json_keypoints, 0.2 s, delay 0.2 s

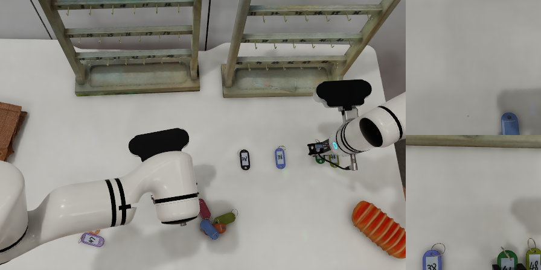R 425 -307 43, 19 -3 -98, 4 -100 4, 21. L 332 22 50, 20 4 -98, 18 -98 0, 36. Camera 151 3 866, 36 -5 -93, -2 -100 4
{"right": {"points": [402.9, -302.7, 160.6, 424.3, -286.3, 41.9, 426.1, -327.0, 43.6]}, "left": {"points": [308.3, 17.7, 167.7, 337.5, -5.4, 50.2, 327.5, 49.8, 50.3]}}

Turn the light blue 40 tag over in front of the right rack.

{"right": {"points": [402.9, -302.6, 147.5, 424.2, -288.7, 28.9, 425.9, -324.5, 30.4]}, "left": {"points": [326.3, 20.5, 141.5, 355.5, -3.1, 24.1, 345.2, 52.1, 23.8]}}
